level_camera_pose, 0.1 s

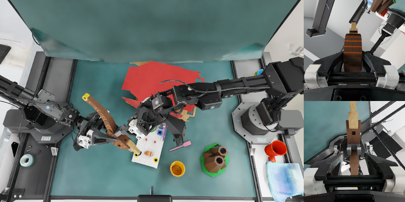R -78 615 198, -71 69 -17, -27 -48 -84, 47. L -129 670 183, 94 5 -34, 28 47 84, 36. Camera 906, -1 91 42, 100 1 0
R480654299429569483473452416047 L468667296594505466528547584036

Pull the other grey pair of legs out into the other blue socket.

R479656299429569483473452417048 L468667296594505466528547584000
